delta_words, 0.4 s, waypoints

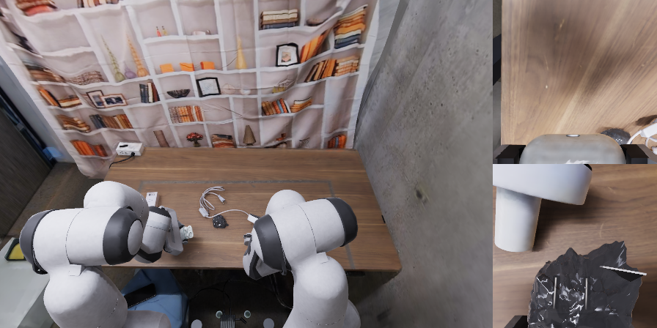R 97 1068 496, 2 98 17, 99 0 -13, 42. L -262 1023 531, 57 80 18, -33 2 94, 60. Camera 1141, 0 74 67, 100 0 0

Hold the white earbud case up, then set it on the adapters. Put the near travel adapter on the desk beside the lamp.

R left 31 down 23 near 4 cw 1 close 2 L left 47 up 23 tipaway 2 cw 9 tipright 6 close 3
